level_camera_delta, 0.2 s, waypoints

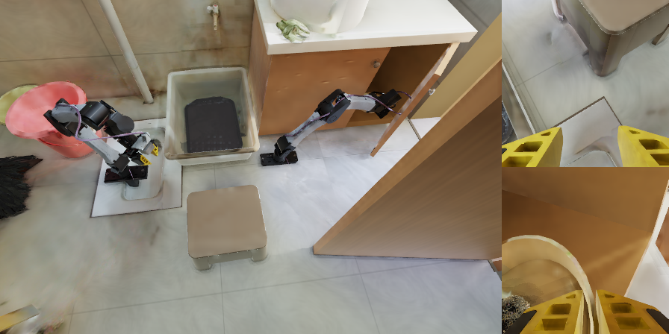R 739 1022 984, 50 61 61, 60 26 -76, 8. L -373 839 524, 59 77 -24, -38 0 -93, 39. Camera 1164, 2 86 50, 100 -2 0

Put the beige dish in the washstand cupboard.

R493524534501473501492 L500500500500500500501
